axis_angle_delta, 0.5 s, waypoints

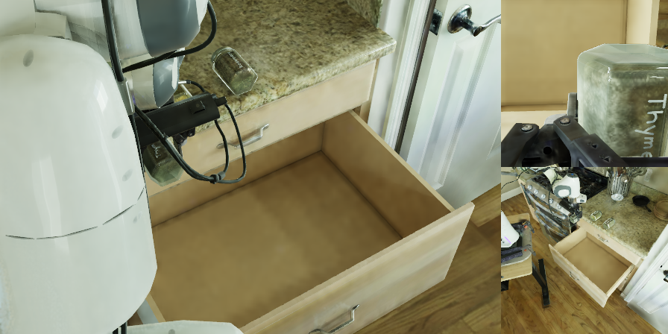R 536 33 36, -1 -1 -100, -47 88 0, 66. Camera -213 -115 852, 67 -1 -74, -1 -100 0

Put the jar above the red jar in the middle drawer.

position: -5.1 -4.4 -19.0; rotation: 0.27 -0.29 0.92 2.0; gripper: 2.6
